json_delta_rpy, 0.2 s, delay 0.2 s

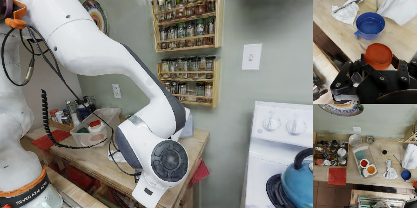R 267 -323 63, 46 47 -75, 70 -72 -2, 70. Camera -77 -593 508, 78 52 -35, 52 -85 -10

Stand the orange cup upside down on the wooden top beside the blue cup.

{"arm": {"position": {"x": 0.0, "y": -0.4, "z": -0.9}, "rotation": {"roll": 2.9, "pitch": -3.2, "yaw": 0.0}, "grip": 0.34}}
